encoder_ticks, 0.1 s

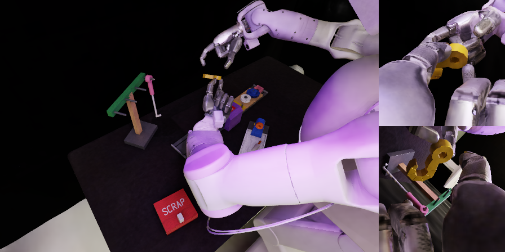R joints 78 -26 25 62 -86 43 3, 545 1 244, -36 58 -73, -93 -25 26, 83, tips -68 -46 200, -66 -141 200, -28 -77 100, -9 -79 93, 10 -87 83. L joints 57 -30 0 66 66 43 -25, 500 36 219, 35 -42 84, -1 -90 -44, 24, tips -48 80 195, -48 113 196, -23 75 103, -3 77 97, 16 85 87. Camera 59 525 703, 52 -42 -75, -63 -78 -1
2933,1756,2334,2748,1075,2537,2085,83,-68,-46,200,-66,-141,200,-28,-77,100,-9,-79,93,10,-87,83,2698,1704,2053,2797,2805,2538,1768,24,-48,80,195,-48,113,196,-23,75,103,-3,77,97,16,85,87

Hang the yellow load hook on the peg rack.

2933,1756,2334,2748,1075,2537,2085,86,-68,-46,200,-65,-140,200,-28,-77,100,-9,-79,93,10,-87,83,2691,1697,2063,2809,2823,2529,1769,0,-48,80,195,-48,113,196,-23,75,103,-3,77,97,16,85,87
